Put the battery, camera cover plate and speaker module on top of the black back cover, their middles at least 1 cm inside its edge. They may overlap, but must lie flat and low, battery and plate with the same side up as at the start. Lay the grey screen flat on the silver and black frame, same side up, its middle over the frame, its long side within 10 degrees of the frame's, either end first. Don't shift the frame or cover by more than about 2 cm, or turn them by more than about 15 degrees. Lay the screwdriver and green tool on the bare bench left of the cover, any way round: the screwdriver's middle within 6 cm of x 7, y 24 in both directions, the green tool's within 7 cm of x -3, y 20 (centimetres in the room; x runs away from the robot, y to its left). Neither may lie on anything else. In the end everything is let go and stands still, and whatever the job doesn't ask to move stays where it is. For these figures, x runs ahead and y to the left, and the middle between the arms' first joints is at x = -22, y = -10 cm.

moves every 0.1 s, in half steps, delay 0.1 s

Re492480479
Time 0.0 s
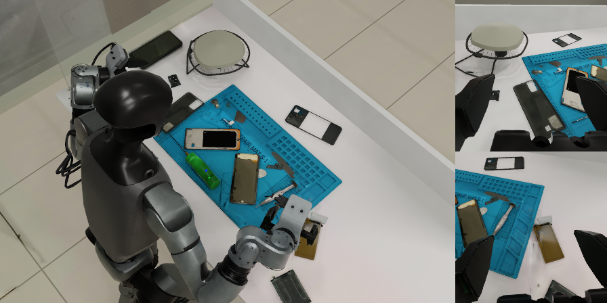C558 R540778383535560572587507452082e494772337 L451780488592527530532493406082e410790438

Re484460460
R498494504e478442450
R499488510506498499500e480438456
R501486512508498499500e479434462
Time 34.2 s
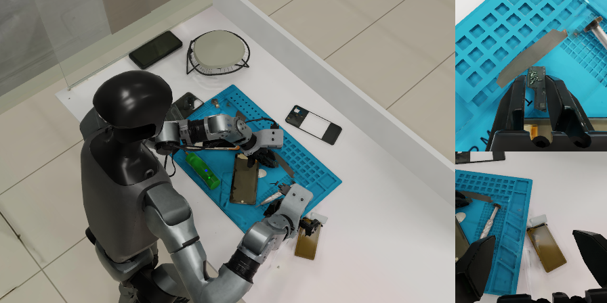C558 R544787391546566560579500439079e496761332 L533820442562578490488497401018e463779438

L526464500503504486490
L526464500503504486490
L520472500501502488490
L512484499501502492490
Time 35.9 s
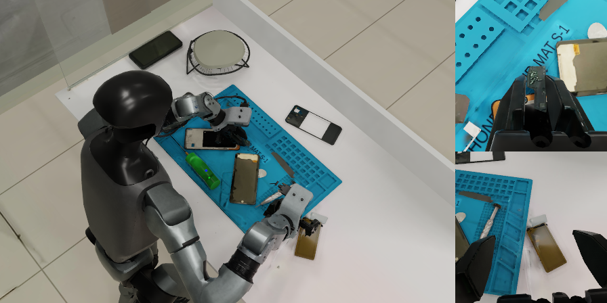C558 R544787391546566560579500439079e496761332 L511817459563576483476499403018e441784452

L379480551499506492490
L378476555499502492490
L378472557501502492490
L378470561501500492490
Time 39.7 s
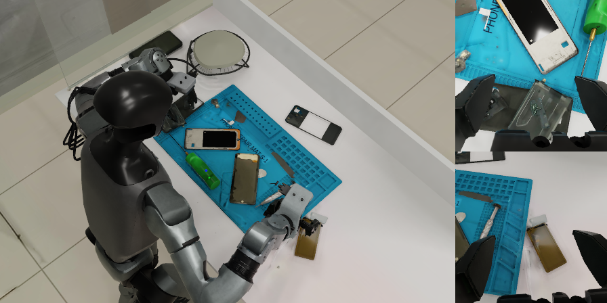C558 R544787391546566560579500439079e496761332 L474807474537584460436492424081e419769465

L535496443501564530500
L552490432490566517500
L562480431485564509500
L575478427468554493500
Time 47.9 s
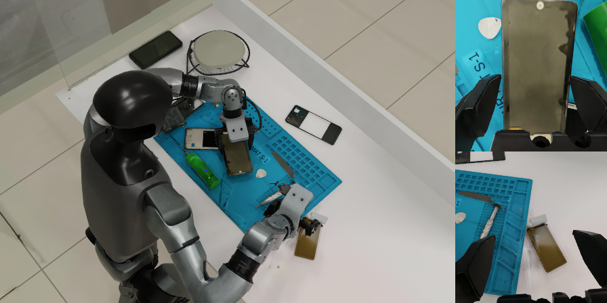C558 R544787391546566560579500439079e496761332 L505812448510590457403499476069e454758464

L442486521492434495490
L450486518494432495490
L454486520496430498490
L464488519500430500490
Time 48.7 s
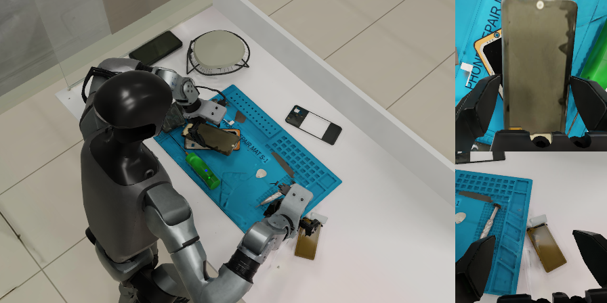C558 R544787391546566560579500439079e496761332 L491809457541589480455500411069e431759471

L507510533500432518490
L503526528499446516490
L500538524499460512490
L496540518501478508490e502508496
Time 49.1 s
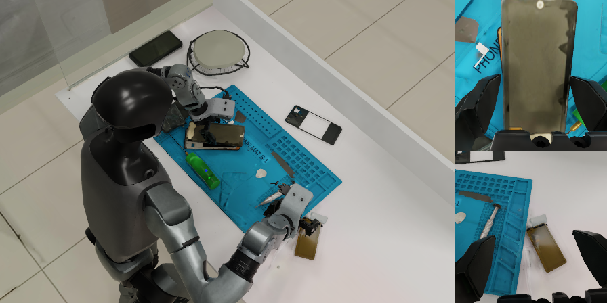C558 R544787391546566560579500439079e496761332 L494812461538592494489498401069e438766468

L495538512502490504490e494498501
L493532505
L498528500
L495518506
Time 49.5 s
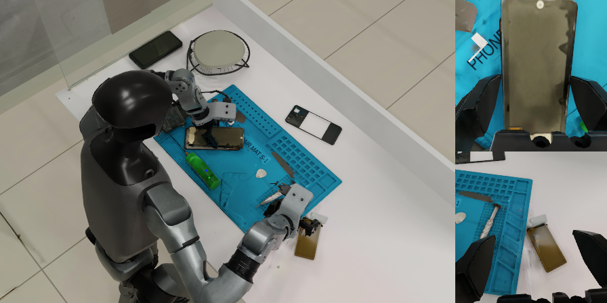C558 R544787391546566560579500439079e496761332 L494817462537593496496498400069e439767467

L495512506
L495506506
L495506506
L495506506
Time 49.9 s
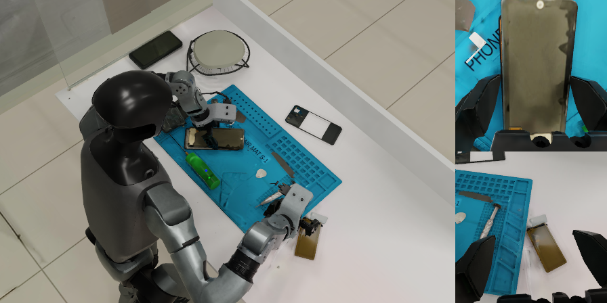C558 R544787391546566560579500439079e496761332 L494818462536593497496498400069e439767467

L496504504
L498502502
hold
hold
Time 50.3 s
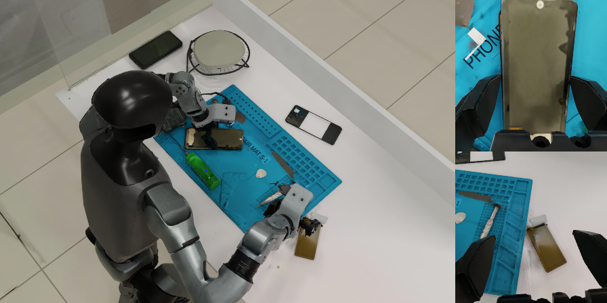C558 R544787391546566560579500439079e496761332 L493819462536593497496498400069e438768467

hold
L500498502500500498514
L500498500500500498513
L500498500500500500510
hold
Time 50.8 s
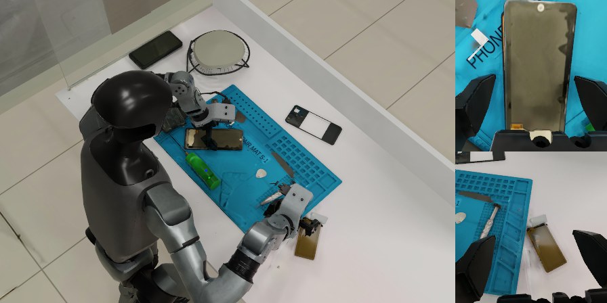C558 R544787391546566560579500439079e496761332 L493819462537593498496499400081e438767467

L506492503
L515480507
L527470492496496498500
L532468475492492495500
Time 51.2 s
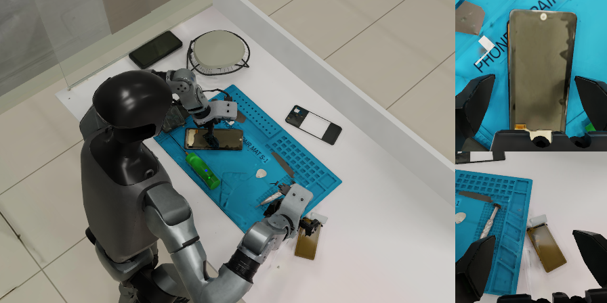C558 R544787391546566560579500439079e496761332 L496816464537593499497500400081e441767467

L560472441487484489500e542506484
L581478423484478482500e553520471
L593486402481468486500
L591488400485460491500
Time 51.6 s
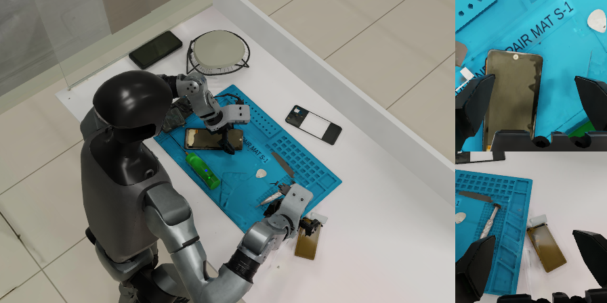C558 R544787391546566560579500439079e496761332 L509812450545589496507492401081e450770461

L587488400488452497500
L585484401492448497500e576528392
L575486400494450495500e567520384
L568486410501450494500
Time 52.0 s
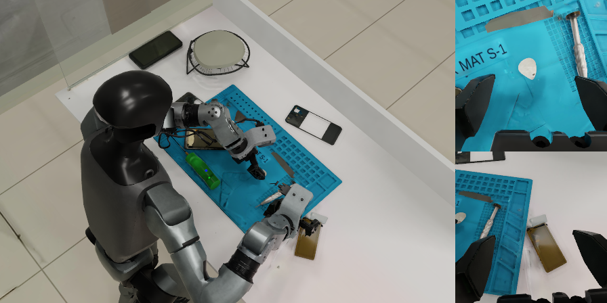C558 R544787391546566560579500439079e496761332 L524810431548588500529484406081e462774447

L554492439505456494500
L543492450507466495500
L522498478506480497500
L509500491506492499500
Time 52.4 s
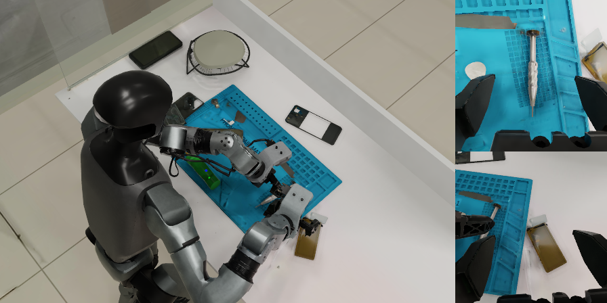C558 R544787391546566560579500439079e496761332 L533808418549586512552483416081e469773432

hold
L503496494
L503494492
L503494490
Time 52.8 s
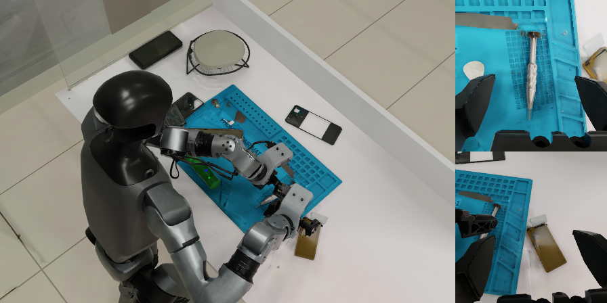C558 R544787391546566560579500439079e496761332 L533808418549586514553484417081e470772430

L503496494
L502496496
hold
hold
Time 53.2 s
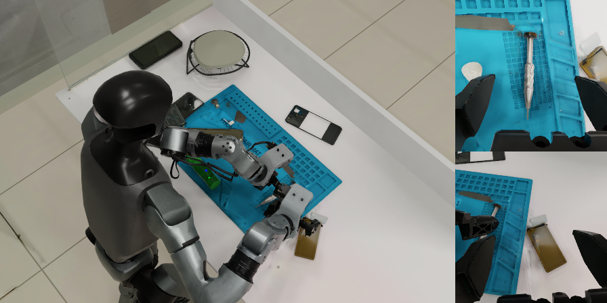C558 R544787391546566560579500439079e496761332 L534808418549586515552484416081e470772430

hold
hold
L498520498498500500460
L494538497498498500460
L492552497498498502466
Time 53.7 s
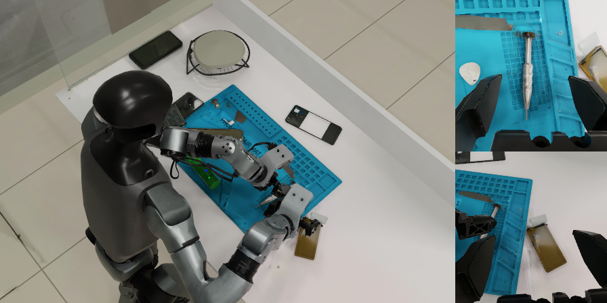C558 R544787391546566560579500439079e496761332 L534810417550586514552483416048e470773430

L494550499500498502485
L496544500500500500495
L496538500
L496530500
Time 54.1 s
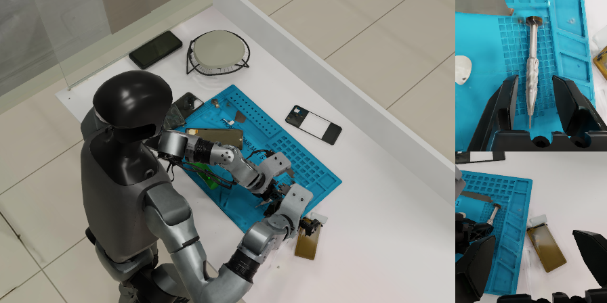C558 R544787391546566560579500439079e496761332 L533817417550585514552483416034e468775429

L496524502
L496516500
L498510500
L496508500
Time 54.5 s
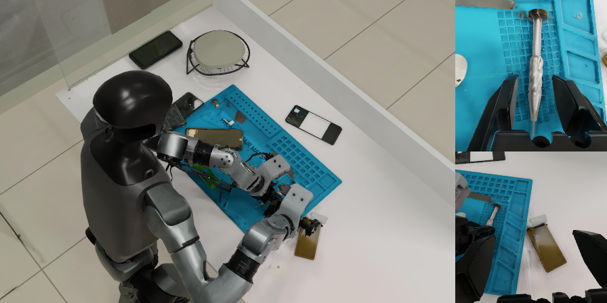C558 R544787391546566560579500439079e496761332 L533820417550585514552483416034e468775429

L496506500
L498504498
L498504500
hold
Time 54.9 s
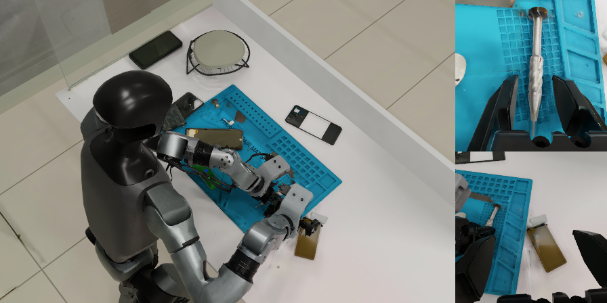C558 R544787391546566560579500439079e496761332 L533820417550585514552483416034e468775428

hold
hold
L498502500500500502466
L498500500500500502466
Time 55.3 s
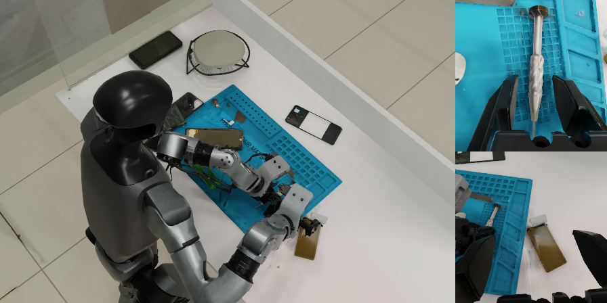C558 R544787391546566560579500439079e496761332 L533820417550586514552483416020e468775428

L498500500500500502481
L500500500500500500487
L500500500500500500487
L500500498500500500487
L506490499
L512480497
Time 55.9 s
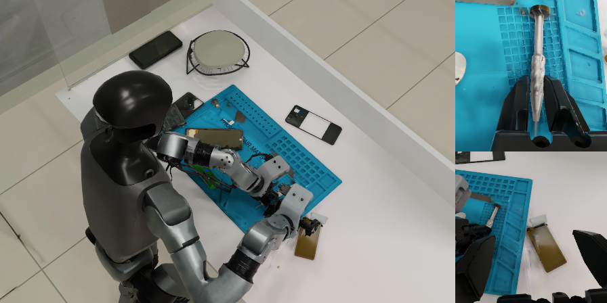C558 R544787391546566560579500439079e496761332 L533820417549586514552484416014e468775428

L514466495
L509460493
L503472494
L503482494
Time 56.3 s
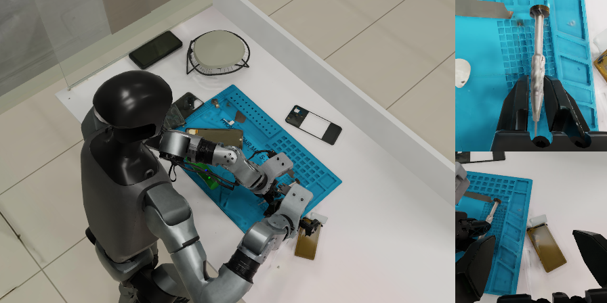C558 R544787391546566560579500439079e496761332 L534816417549586515553485416014e470772428

L504492498
L504496500
L504496500
L504496498
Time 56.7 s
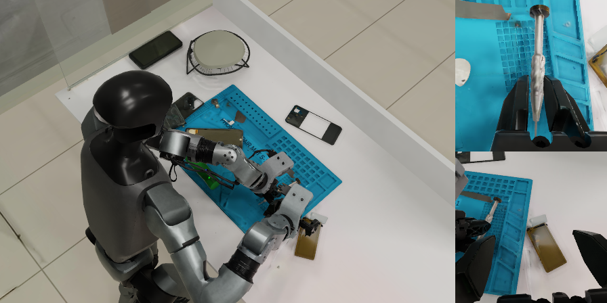C558 R544787391546566560579500439079e496761332 L534815417549586515552484416014e470772428

L502496500
hold
hold
hold
hold
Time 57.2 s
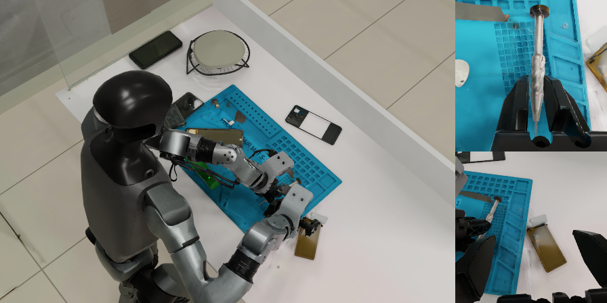C558 R544787391546566560579500439079e496761332 L535814416550586514552484416014e469773429

L488500523502498500490
L476502544502496500490
L455502576502496502490
L443496591500496500490
L430492606498496500490
